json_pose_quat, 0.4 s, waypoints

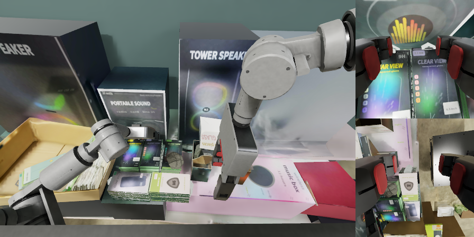R 407 -162 259, 0 0 -100, -99 13 0, 106. L 733 165 115, 61 -12 -78, -13 -99 6, 106. Base. Camera 133 1 803, 74 -2 -67, -1 -100 2
{"right": {"position": [0.407, -0.162, 0.259], "rotation": [0.001, 0.661, -0.750, 0.000], "gripper": 0.106}, "left": {"position": [0.733, 0.165, 0.115], "rotation": [0.047, 0.943, -0.051, 0.325], "gripper": 0.106}, "base": [0.000, 0.000, 0.000]}

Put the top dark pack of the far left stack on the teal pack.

{"right": {"position": [0.406, -0.162, 0.258]}, "left": {"position": [0.711, 0.164, 0.116], "rotation": [0.050, 0.960, -0.049, 0.272]}, "base": [0.000, 0.000, -0.001]}
